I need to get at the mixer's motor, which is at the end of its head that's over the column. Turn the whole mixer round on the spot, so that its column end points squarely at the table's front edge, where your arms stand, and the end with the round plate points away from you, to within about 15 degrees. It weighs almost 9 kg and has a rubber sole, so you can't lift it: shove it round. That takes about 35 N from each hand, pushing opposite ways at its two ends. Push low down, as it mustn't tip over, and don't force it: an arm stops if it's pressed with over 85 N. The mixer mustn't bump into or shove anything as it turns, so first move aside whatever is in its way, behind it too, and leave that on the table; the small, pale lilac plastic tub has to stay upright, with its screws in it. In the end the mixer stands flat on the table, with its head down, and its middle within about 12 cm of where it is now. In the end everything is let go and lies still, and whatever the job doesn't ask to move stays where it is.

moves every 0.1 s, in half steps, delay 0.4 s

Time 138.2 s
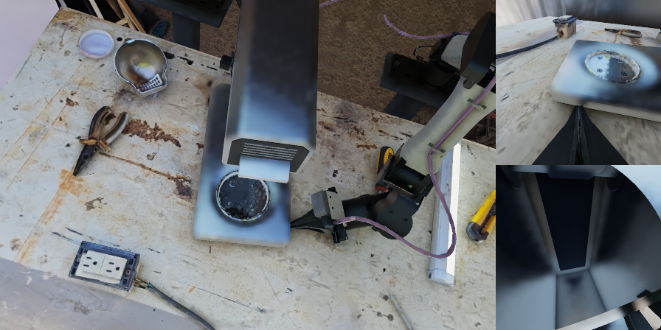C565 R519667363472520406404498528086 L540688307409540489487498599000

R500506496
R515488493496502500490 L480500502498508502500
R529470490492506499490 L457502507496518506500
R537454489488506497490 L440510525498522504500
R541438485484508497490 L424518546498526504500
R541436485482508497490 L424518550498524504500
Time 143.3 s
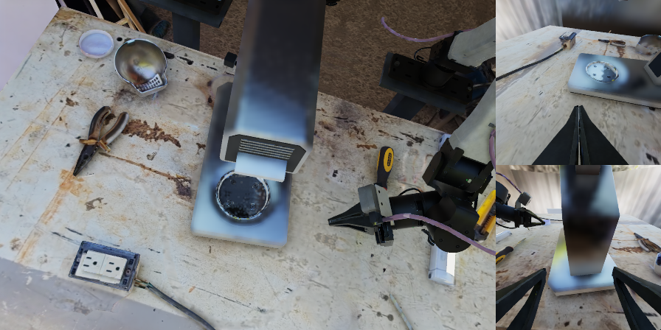C565 R530664385478519404402500522090 L554672305408539493492498600000

hold
hold
hold
hold
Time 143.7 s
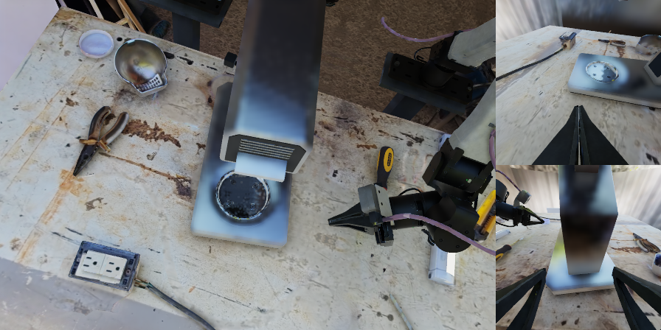C565 R530665385478519404402498522090 L554672305408539493492498600000

hold
hold
hold
hold
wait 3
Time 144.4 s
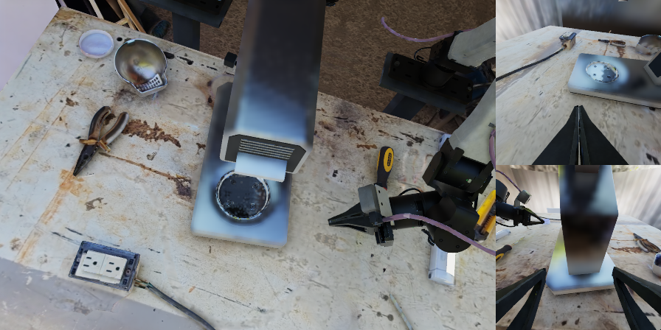C565 R530665385478519404402499522090 L554672305408539493492498600000

done
